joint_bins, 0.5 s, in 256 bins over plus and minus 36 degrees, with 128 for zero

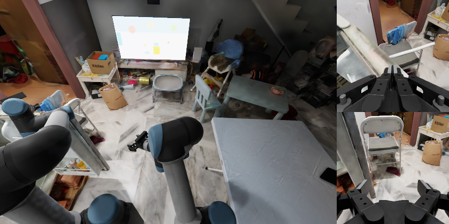R joints -154 -46 124 -226 -61 -17, 437 247 782, 44 76 -47, 87 -50 0, 85. L joints -141 -77 104 -165 -82 -8, 432 819 1038, 49 57 -66, 77 -64 1, 1. Camera -115 -9 1678, 69 2 -72, 5 -100 3

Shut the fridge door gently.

128 128 128 128 128 128 255 137 123 135 126 121 134 0
